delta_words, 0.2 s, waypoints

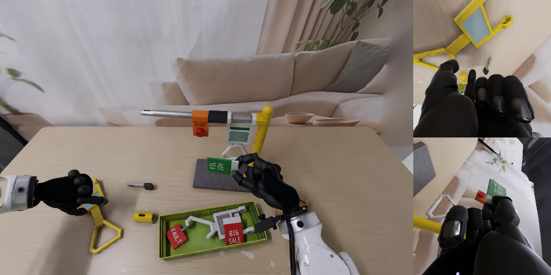R 64 370 262, -92 -34 19, -20 -1 -98, 1, tips 1 -145 194, 14 -150 191, -4 -123 119, -5 -129 104, 21 -117 96. L -342 544 250, 16 97 -16, 78 -3 63, 33, tips -20 137 204, 2 172 195, -4 127 108, 4 136 94, 15 128 80. Camera 622, -1 72 70, 100 1 0

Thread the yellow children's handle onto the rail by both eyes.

R right 0 tipaway 0 close 1t500500500i500500500l500500500 L left 14 down 8 near 2 tipaway 3 cw 1 tipleft 4 open 4t500500500i500500500
